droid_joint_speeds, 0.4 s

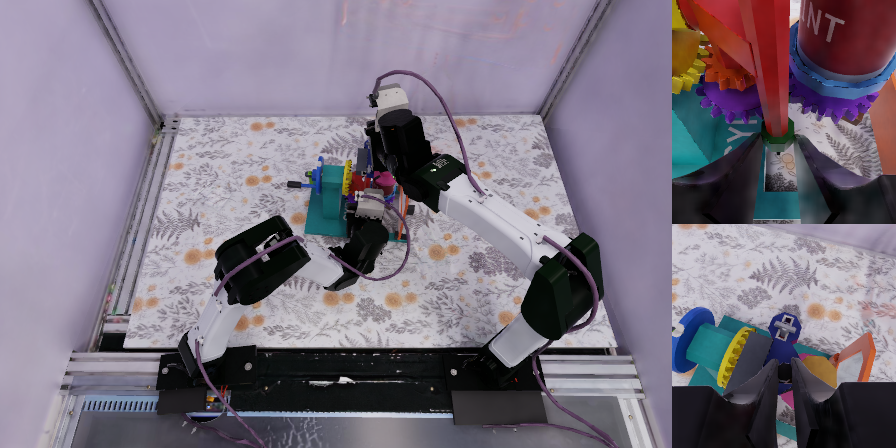R joints 37 91 81 -19 20 8, 408 -58 275, 88 24 -42, 28 -96 3, 12. L joints -63 124 59 44 -52 -13, 376 -39 69, 98 -8 -18, -9 -100 -3, 23. Camera -194 15 965, 51 2 -86, 1 -100 -1

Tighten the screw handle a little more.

[0.00, -0.01, -0.01, 0.01, -0.01, 0.00, 0.92, 0.00, 0.00, 0.00, 0.00, 0.00, 0.00, 1.00]
